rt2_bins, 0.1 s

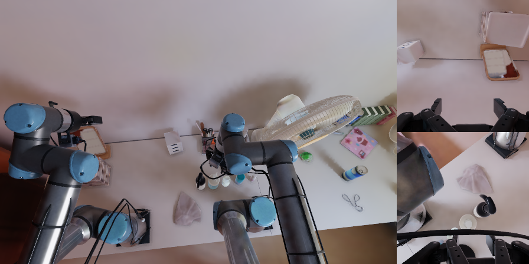R 199 -142 246, -15 13 -98, 64 76 0, 50. L 377 366 437, 49 0 -87, -2 100 -1, 88. Camera -83 -45 1099, 49 -3 -87, -10 -99 -2

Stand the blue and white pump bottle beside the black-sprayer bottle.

0 128 128 132 128 128 128 111 128 128 128 128 128 128 0
